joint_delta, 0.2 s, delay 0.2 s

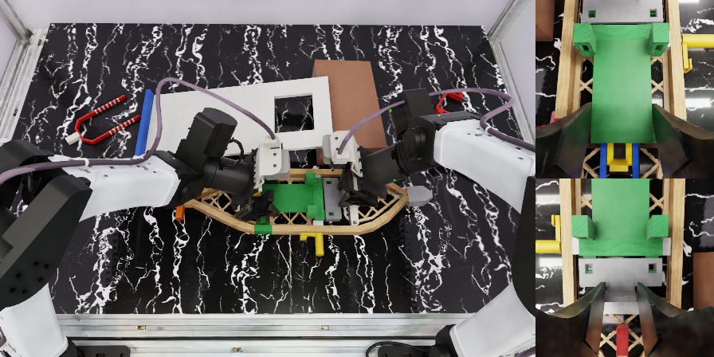R joints 8 101 60 -41 -45 -79, 298 -163 47, -1 71 -71, 100 1 0, 31. L joints -36 113 58 10 45 34, 297 -35 34, 0 -87 -50, -100 0 0, 58. Camera -10 -11 724, 45 -1 -89, 0 -100 1

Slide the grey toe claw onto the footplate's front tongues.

R507497497516503520487 L500500499503497507486
